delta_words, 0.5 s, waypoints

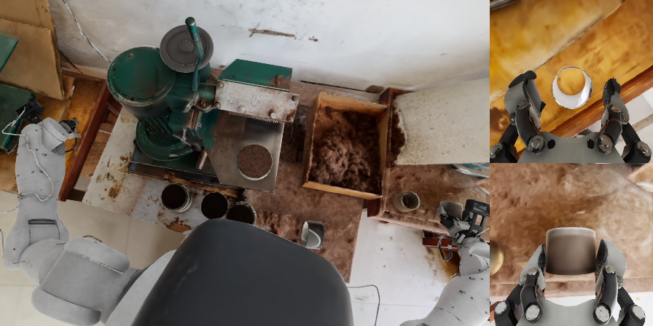R 709 945 61, 21 64 74, 96 0 -27, 70. L -672 951 361, -37 83 43, 76 0 65, 86. Camera 988, 0 97 24, 100 0 0

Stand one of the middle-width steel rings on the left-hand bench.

R up 45 away 1 tipaway 0 close 19 L right 10 up 44 near 15 tipaway 0 open 30
